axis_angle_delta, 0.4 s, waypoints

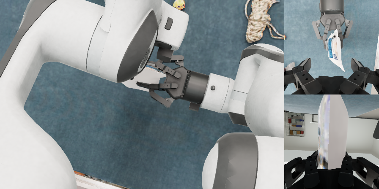R 379 36 181, -4 100 -4, -100 -4 -8, 37. L 384 51 300, 2 -2 -100, -100 0 -2, 85. Camera 125 -43 1022, 23 8 -97, 32 -95 0

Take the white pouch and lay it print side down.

right position: 0.5 -0.9 0.6; rotation: 0.35 0.85 -0.39 5.3; gripper: 0.0
left position: 0.1 -1.5 -0.6; rotation: 0.65 0.68 -0.34 1.5
